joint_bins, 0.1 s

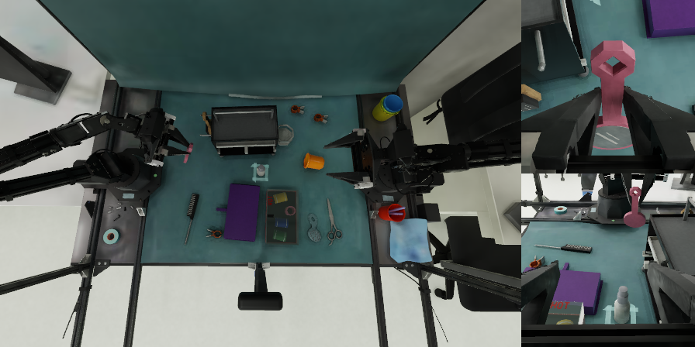R joints 1 -55 70 -2 -9 1, -8 -182 271, -3 99 -11, 100 3 2, 67. L joints 39 -45 61 -43 49 70, 53 232 173, -11 -69 -72, -99 16 0, 15. Camera -154 5 783, 21 -1 -98, 1 -100 1

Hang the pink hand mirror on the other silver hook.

128 128 128 128 128 128 255 133 130 130 124 126 133 0
